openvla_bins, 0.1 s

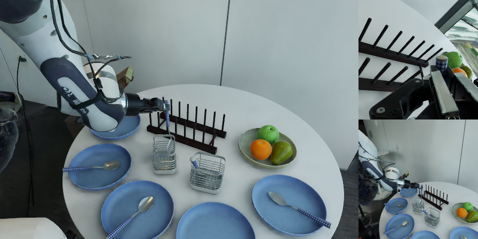R -49 -42 920, 78 3 62, 62 -16 -77, 15. Camera 710, 0 -80 -60

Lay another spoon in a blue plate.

127 117 118 130 130 130 0
